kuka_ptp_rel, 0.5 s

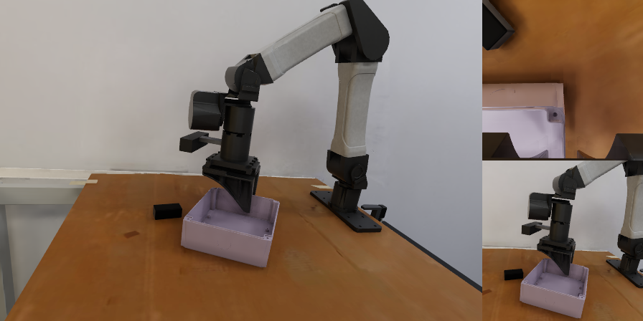R joints 1 100 63 -54 0 31, 255 29 33, -1 0 -100, -49 -87 0, 33. Camera 449 517 271, -30 -91 -28, -95 27 14

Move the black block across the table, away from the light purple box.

PTP_REL {A1 0.38, A2 3.88, A3 19.88, A4 -15.78, A5 0.06, A6 -7.17}
GRIP(54.5)
